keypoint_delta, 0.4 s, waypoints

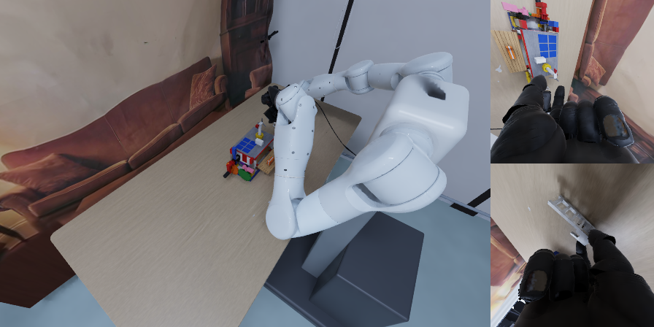R 209 817 990, 8 99 -10, 83 -1 56, 18, tips 11 -134 187, 8 -161 189, -6 -136 119, 4 -135 105, 26 -135 103. L 91 514 701, -11 99 12, -10 -13 99, 34, tips 13 132 193, 17 176 191, -2 143 106, 14 142 90, 40 133 86. Camera 843, 0 75 67, 100 0 0

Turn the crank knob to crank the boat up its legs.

R500500500515500510485500490i500500500 L405530430558487532590492531t500500500i500500500l500500500
